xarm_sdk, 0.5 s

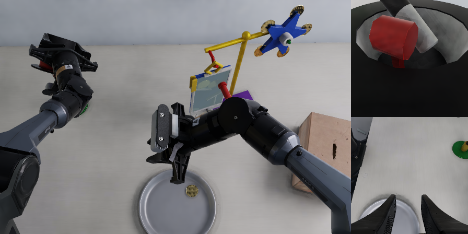R 251 56 238, -1 71 -71, 100 1 0, 32. L 553 314 218, 89 38 -23, -17 76 62, 74. Camera 2 -2 862, 47 2 -88, 2 -100 -1
right.set_servo_cartesian([251.3, 55.8, 237.6, 180.0, -45.1, 90.8])
right.set_gripper_position(274)
left.set_servo_cartesian([553.2, 314.2, 217.8, 110.3, 48.4, 128.7])
left.set_gripper_position(628)

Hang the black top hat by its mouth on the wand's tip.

right.set_servo_cartesian([251.3, 55.9, 237.6, 179.9, -45.1, 90.9])
right.set_gripper_position(276)
left.set_servo_cartesian([547.9, 317.0, 193.1, 111.1, 47.8, 129.8])
left.set_gripper_position(515)
